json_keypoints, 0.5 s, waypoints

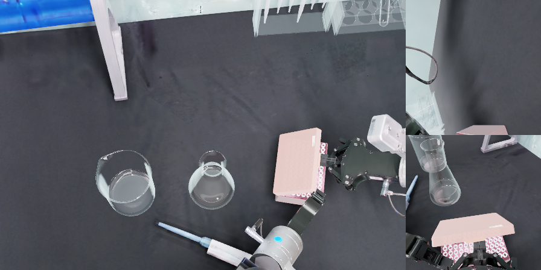R 467 -160 96, 33 80 -51, 92 -38 0, 0. L 414 -151 54, 64 -56 -53, -37 37 -85, 0. Camera 176 67 1005, 36 -2 -93, -6 -100 0
{"right": {"points": [427.3, -255.4, 157.4, 457.5, -156.1, 96.3, 476.0, -163.7, 96.4]}, "left": {"points": [336.7, -83.9, 117.0, 410.0, -146.9, 45.2, 417.5, -154.4, 62.2]}}

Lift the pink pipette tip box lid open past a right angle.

{"right": {"points": [437.3, -225.0, 176.6, 466.1, -127.2, 112.6, 484.7, -134.7, 112.6]}, "left": {"points": [336.4, -83.5, 114.3, 409.4, -146.2, 41.8, 417.1, -153.9, 59.1]}}
